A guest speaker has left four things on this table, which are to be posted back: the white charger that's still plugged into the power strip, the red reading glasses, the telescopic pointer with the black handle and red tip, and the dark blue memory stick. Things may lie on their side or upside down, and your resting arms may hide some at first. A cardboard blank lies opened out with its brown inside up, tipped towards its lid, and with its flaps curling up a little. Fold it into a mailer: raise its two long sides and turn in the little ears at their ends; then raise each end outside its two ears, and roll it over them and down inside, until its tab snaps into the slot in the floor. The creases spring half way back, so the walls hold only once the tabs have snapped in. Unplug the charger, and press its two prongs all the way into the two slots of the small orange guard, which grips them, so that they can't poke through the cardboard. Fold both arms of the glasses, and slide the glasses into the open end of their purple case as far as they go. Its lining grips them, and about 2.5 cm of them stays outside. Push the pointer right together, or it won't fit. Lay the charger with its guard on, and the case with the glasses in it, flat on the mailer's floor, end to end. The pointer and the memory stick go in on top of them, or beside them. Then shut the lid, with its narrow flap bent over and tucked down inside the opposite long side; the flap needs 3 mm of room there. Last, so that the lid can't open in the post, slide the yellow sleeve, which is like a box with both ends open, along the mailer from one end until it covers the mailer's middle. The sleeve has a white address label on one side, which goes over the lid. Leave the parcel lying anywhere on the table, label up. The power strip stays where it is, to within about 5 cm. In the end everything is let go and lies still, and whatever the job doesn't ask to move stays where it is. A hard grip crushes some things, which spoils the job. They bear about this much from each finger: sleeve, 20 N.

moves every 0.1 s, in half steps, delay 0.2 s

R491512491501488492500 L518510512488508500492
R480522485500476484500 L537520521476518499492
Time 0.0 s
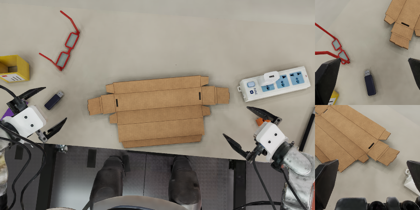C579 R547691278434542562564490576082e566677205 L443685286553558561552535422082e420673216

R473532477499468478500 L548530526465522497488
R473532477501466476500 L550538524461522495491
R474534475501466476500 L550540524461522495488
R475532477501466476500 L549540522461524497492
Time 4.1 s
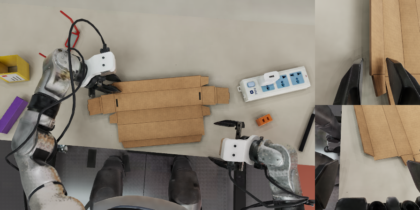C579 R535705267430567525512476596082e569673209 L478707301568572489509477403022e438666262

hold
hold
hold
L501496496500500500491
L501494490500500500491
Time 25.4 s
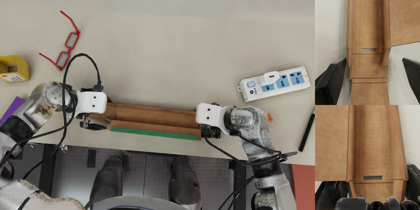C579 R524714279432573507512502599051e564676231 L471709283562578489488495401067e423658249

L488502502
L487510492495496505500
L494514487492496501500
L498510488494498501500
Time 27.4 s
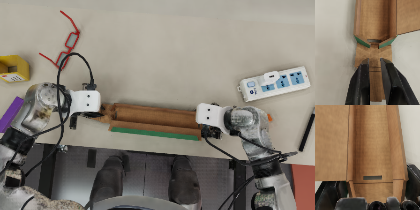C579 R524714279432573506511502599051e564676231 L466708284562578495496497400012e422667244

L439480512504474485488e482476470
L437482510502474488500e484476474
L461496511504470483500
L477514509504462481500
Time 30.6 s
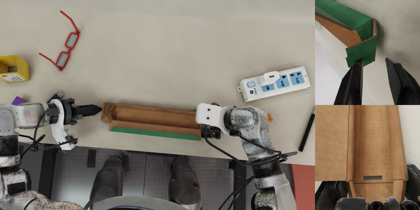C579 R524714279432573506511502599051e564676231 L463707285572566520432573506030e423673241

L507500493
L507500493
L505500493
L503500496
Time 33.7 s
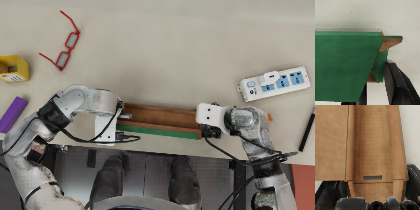C579 R524714279432573506511502599051e564676231 L473711285502600506401501510015e435663261

L498504502502500502494e499484504
L499502504502500502495e501484506
hold
hold
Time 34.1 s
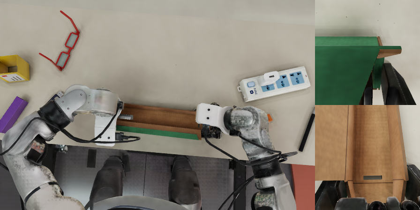C579 R524714279432573507511502599051e564676231 L472712284500600505401500510009e435662261

hold
hold
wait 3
R500500500500500500516
R500500500500500500516
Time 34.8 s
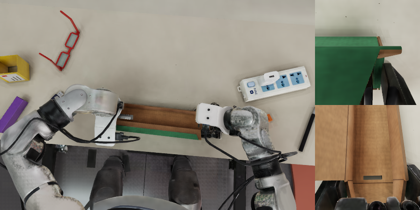C579 R524714279432573507511502599051e564676231 L472712284500600505401500510009e435661261

R500500502502502500511
hold
hold
hold
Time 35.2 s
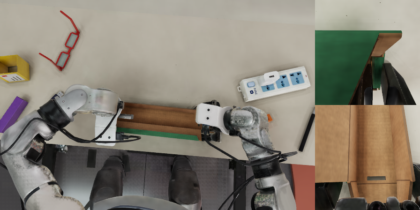C579 R524714279431573506511502599066e564676231 L472712284500600505400500509009e435661261

hold
R516494498499500496509
R526488497499500492509
R530484496499500492505
R522482497
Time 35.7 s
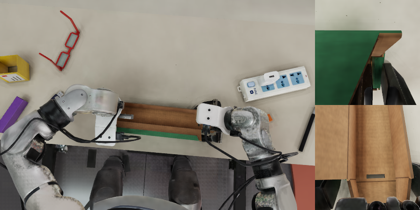C579 R525714279433574507512502599072e564675231 L472712284500600505400500509009e435661261

R516482500503498496500
R512482500
R512482502502498498500
R512484502502498498500e512476502
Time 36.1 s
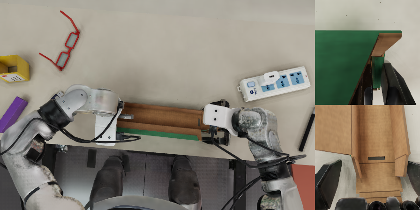C579 R530713278437577506513502599074e566673230 L472712284500600505400500509009e435661261

R512484502502498498500e512474502
R506486501
R496490503
R497490504
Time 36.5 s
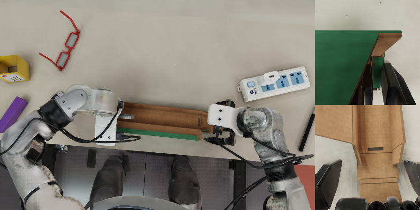C579 R533711277439579506513503599074e568670229 L472712284500600505400500509009e435661261

R497490504
R497490504
R497492506
R497492504
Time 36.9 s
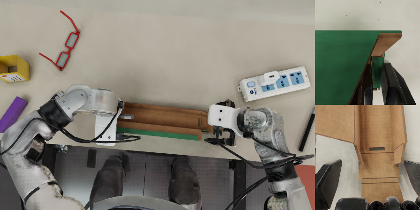C579 R533711277439579505513503599074e568669229 L472712284500600505400500509009e435661261

R498496502
hold
hold
Re511472505
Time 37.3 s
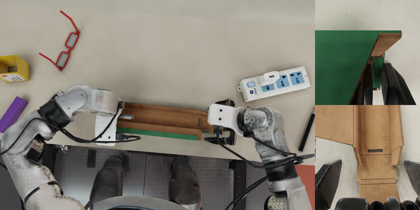C579 R533710278438578506512502599074e569668230 L472712284500600505400500509009e435661261

Re516444514
R497502496e514450512
R495510491
R502506498
R509496507504504497500
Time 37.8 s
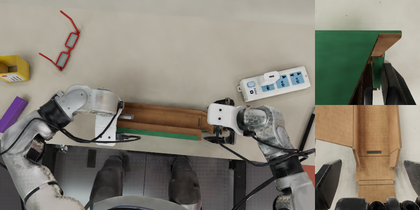C579 R532710278438578505510502599074e570663231 L472712284500600505400500509009e435661261

R507494507
R503494506
R501496504
hold
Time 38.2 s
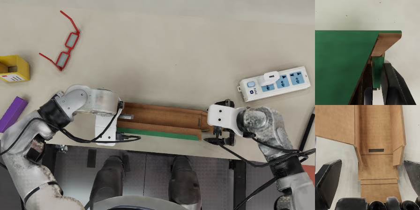C579 R533710277439579506512502599074e570662231 L472712284500600505400500509009e435661261

hold
R501502506500500500482
R501504508500498500482
R499504506500498500472
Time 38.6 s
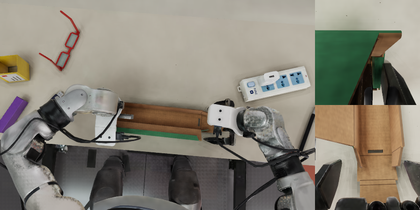C579 R533710278438579506512501599071e570662232 L472712284500600505400500509009e435661261

R498504502500498498481
R496502501500498498478
R492502501500498498486
R488502500500498498487
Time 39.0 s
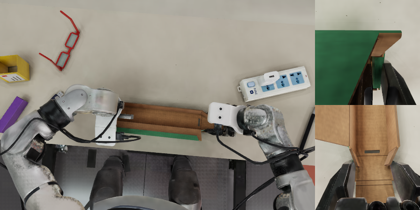C579 R533710279438578506512501599037e570662232 L472712284500600505400500509009e435661261

R484502500500498500493
R514486498501506504488
R544472496503516508491
R562458494504522512495
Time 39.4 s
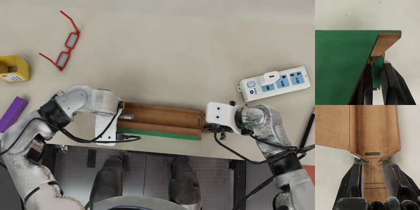C579 R532710279439579506512502599019e570662232 L472712284500600505400500510009e435661261

R542468498503516510500
R546476500506518511488
R560482496506522511488
R562484496503524510500
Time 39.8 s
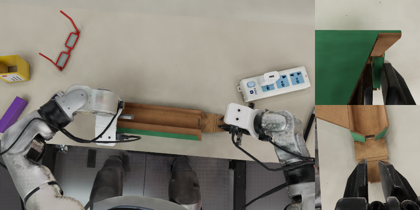C579 R541705278436576514523501597008e573658227 L472712284500600505400499510009e435661261

R540498501506526513500
R527514502506532515500
R512532502506524511500
R499538506505510505500
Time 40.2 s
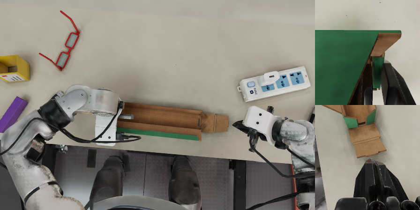C579 R550705277434571525537502593000e574658223 L472712284500600505400499510009e435661261

R489538506
R488540498
R477526497
R469516498
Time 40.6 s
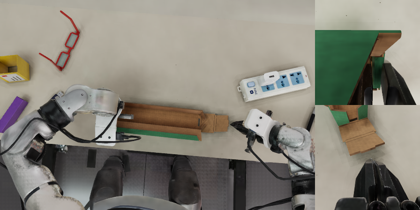C579 R550710278433567532544501590000e573661222 L472712284500600505400499510009e435661261

R469502496
R473490496
R473482498
R470476500
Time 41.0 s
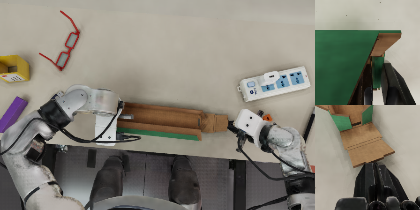C579 R544712278434568532544501590000e573662222 L472712284500600505400499510009e435661261

R468476500
R470476500
R482484500526472486500
R492492501553444473500
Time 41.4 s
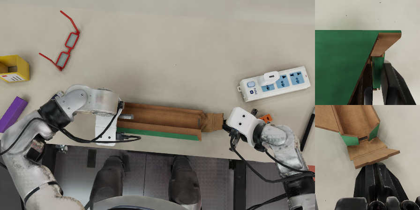C579 R540708278434568531543501590000e574660222 L472712284500600505400499510009e435661261

R500498500574424464500
R501502496578418461500
R501504494578416461500
R501504494577416459500
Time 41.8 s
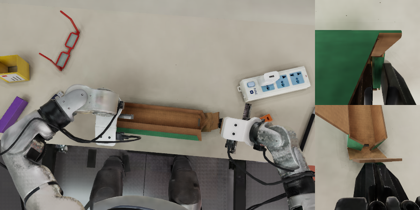C579 R538706279434568531512468594000e573661222 L472712284500600505400499510009e435661261

R501504494577418459500
R503506492577418459500
R505506491575416460500
R507508491575418460500
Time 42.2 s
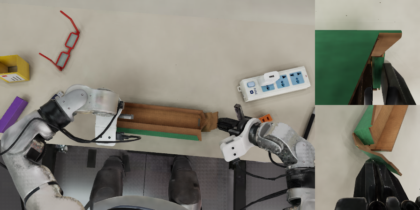C579 R537706279434568532459432561000e572664225 L472712284500600505400499510009e435661261

R511508492549448477520
R515508494524478495520
R510506499506498503530
R500506498501500504518e505492495
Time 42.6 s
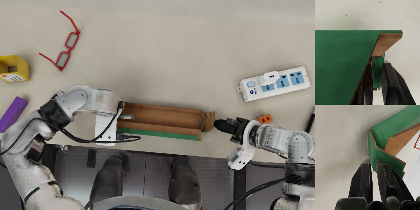C579 R538706278432566531433427509012e570667227 L472712284500600505400499510009e435661261

R496504499500500502509e506490497
R494504499
R492502499
R496502499
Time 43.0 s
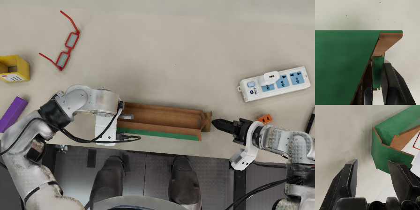C579 R539707278431565532433426508036e571666227 L472712284500600505400499510009e435661261

R498502498
hold
hold
hold
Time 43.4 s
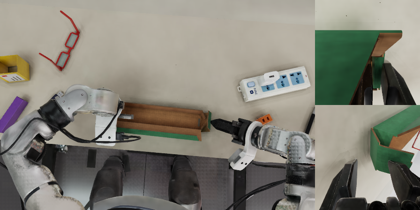C579 R538707278431565532434425508036e571666227 L472712284500600505400499510009e435661261

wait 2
R479498509
R459496522
R462492519
R461492513
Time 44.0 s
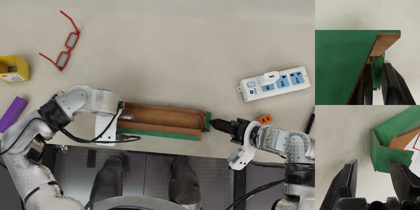C579 R537707279431566531433426508036e570666227 L472712284500600505400499510009e435661261

R462498505
R466496505
R476496501496498486500
R478494501492494473500
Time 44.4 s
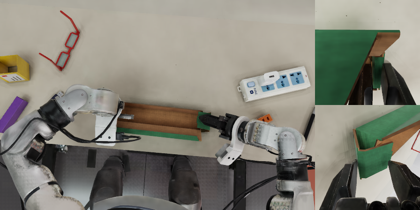C579 R531707281432566532432427508036e569668229 L472712284500600505400499510009e435661261

R480494499489492463500
R482494498487494463500
R485498496485496462495
R489502495485496462495
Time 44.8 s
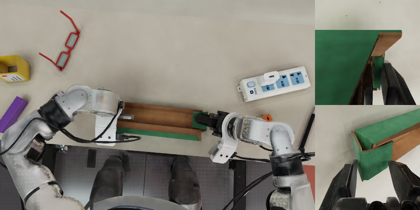C579 R529707282445579527419441509037e568666232 L472712284500600505400499510009e435661261

R491506495485496462495
R491508495485494460500
R495512495483496460494
R497514494482498458495
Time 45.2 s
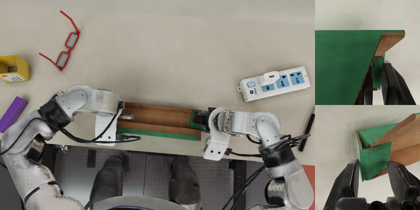C579 R528708281467593519407465511031e566663239 L472712284500600505400499510009e435661261

R501514494485500462491
R503514496485500466492
R505514495489500477488e483478524
R508514497492500485492e490476519
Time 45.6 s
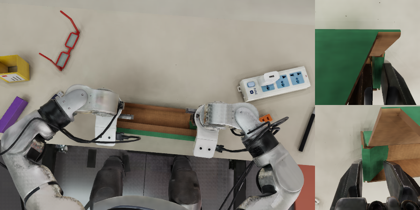C579 R528710281492599510401491511023e562662245 L472712284500600506401499510009e435661261

R506510497497500492493
R504508497
R502502500500500498494
R500500502500500498495
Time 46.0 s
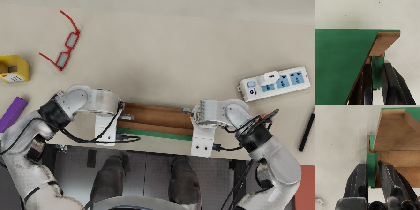C579 R530712280500600506401500511012e560659248 L472712284500600506401499510009e435661261

hold
hold
hold
hold
hold
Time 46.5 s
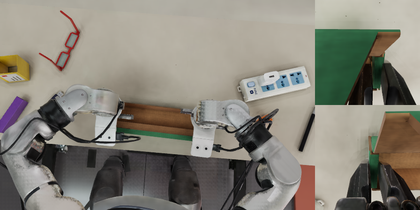C579 R530712280501600505401500511009e560659248 L472712284500600506401499510009e435661261

hold
hold
Re501470506
Re498442514
Re492424517
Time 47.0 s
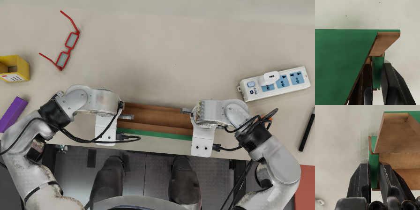C579 R530712280502600505401501511009e560658249 L472712284500600506400499510009e435661261

R501508492e484426518
R501506494e485442512
R503506494
hold
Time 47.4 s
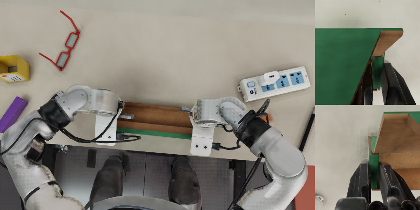C579 R530712281503600506401502510009e559648252 L472712285499600506400499510009e435661261

R502498502
R502496502
R502496502
R502498502
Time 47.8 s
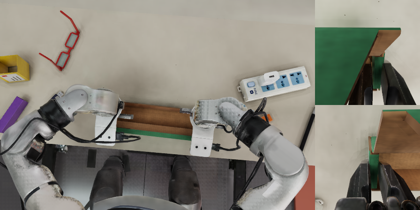C579 R530712280502600505401501511009e558646252 L472712285499600506401499510009e435661261

R504498501
R504498501
R504498501
R504498503
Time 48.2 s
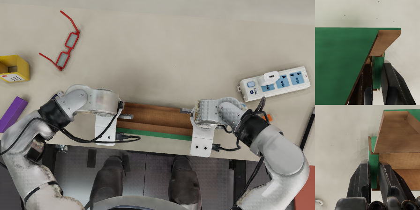C579 R529712280501600505401500511009e558645252 L472712285499600506401499510009e435661261

R504498503
R502498502
hold
R502498502502500500515 L502500500500500500514
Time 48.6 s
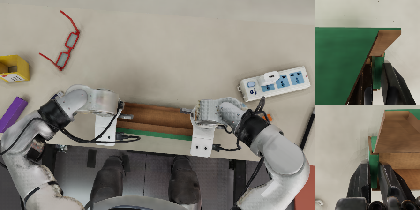C579 R529712280501600505401500511009e558644252 L472712285499600506401499510009e435661261

R502498502502500500514 L502500500500500500514
R503500504502500500509 L500498500500502502509
R505500505 L500496502
R505500505 L500496502
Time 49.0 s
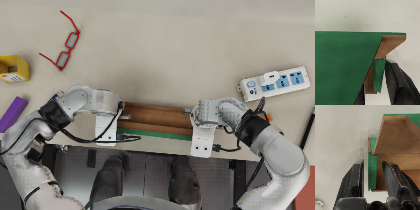C579 R529712280500600505401500511021e558644252 L472713284499600505400499509020e435662261

R503500504 L501496504
L501496504
R500454498 L500452500
R499408494 L499406494
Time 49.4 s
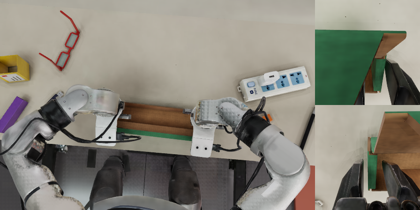C579 R529712280500600505401500511022e558643252 L472712284499600505400499509021e435661261

R514404500504494503500 L503422492
R531430508511488505500 L505466491e494462501
R541454517512486502500 L503496496e496472501
R550470528518484500514 L499502496
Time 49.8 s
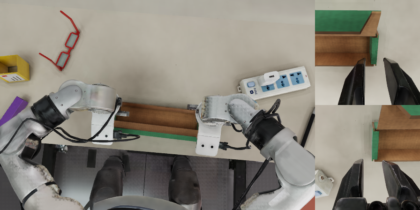C579 R532699281501600509401500510022e560637249 L472701284498600506400498510021e434656262

R561484534520484499514 L499506492
R567492535520486499508
R569496535518486500515 Le498476500
R572498537520484499514 Le500472500
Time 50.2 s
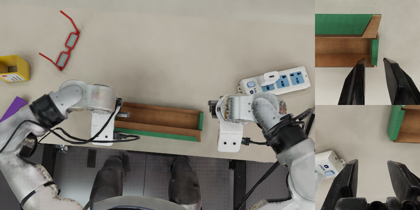C579 R542694286498598520400498502035e564635244 L472701284498600505401498510021e434652262

R572498537520486499507
R574498539520486499514 L499506496
R574496539520488499514
R571498535518488498507
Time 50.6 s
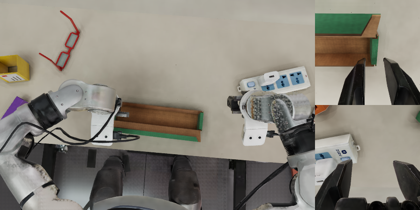C579 R553694292494595531400496493052e566637241 L472701284498600505400498510021e434650263

R550498526514492496500 Le502478500
R541498521512494496500 Le502476500
R538502515510494499500
R540502515510496499500 L497506496
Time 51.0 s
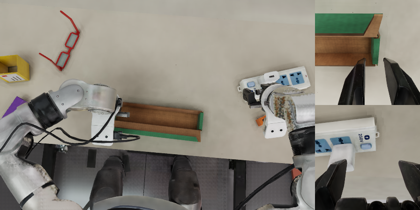C579 R563693297492591540401497486062e567638241 L472700284499600506401498510021e434648263

R536502513508496497500
R530502510506498497500
R527504508504498497500
R521506507504496497500
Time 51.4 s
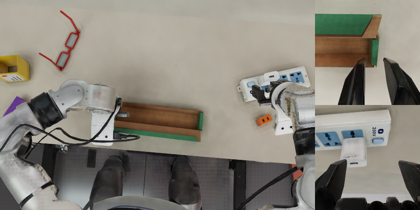C579 R568693300490589544402498483062e567639240 L472701284499600505400498509021e434647263

R521506507 Le502484500
R521504505504498497500 Le502484500
R519504506
R512504502 L499502496
